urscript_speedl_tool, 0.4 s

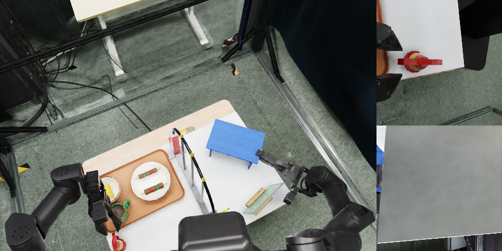R 280 1244 465, -84 0 55, 0 -100 0, 7. L -333 1269 157, 15 87 -48, -95 0 -31, 40. Camera 1359, -2 90 44, 100 2 0

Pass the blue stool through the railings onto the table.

speedl(in_tool([0.006, -0.039, -0.003, 0.00, 0.02, 0.00]), a=5) # right
rq_move(255) # right
speedl(in_tool([0.001, 0.000, 0.076, -0.01, -0.01, 0.01]), a=5) # left
rq_move(171) # left
